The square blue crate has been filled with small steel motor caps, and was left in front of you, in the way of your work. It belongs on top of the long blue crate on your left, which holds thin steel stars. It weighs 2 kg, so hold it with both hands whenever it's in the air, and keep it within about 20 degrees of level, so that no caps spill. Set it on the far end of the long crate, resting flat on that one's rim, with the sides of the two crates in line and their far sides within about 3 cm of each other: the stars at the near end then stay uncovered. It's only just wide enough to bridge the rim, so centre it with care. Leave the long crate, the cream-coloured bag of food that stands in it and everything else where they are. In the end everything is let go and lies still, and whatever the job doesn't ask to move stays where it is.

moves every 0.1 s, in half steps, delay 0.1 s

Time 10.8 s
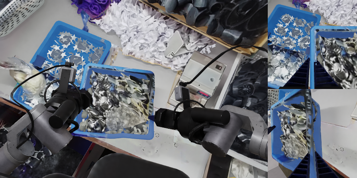C575 R512743297443575534578562495014e598650246 L456742324517576563598492483012e396704242

R480484516502502499490e497512503 L492490521
R481482520504504501490e499514502 L490486524500504500490
R479480521 L491484526500506500490
R480480518502502501490 L492488523
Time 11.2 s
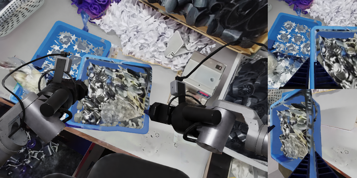C575 R509740300444575535578562492014e597651247 L454740328519576561597492479012e394702246

R481480522502504501490 L493486525499504498490
R484484517 L495490518
R484484517502502501490 L493490519500502500490
R483482520502504499490 L492488521500504500490
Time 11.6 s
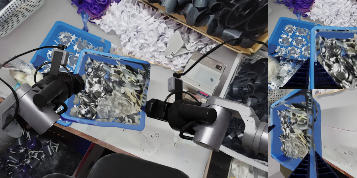C575 R507738302445575536578562489014e596651249 L453738332521577561597492477012e392699250

R480478525 L491484526500504500490
R480480525504502501490 L491486526499504498490
R483482522 L494488523
R483486522504504501490 L492492523500504500490
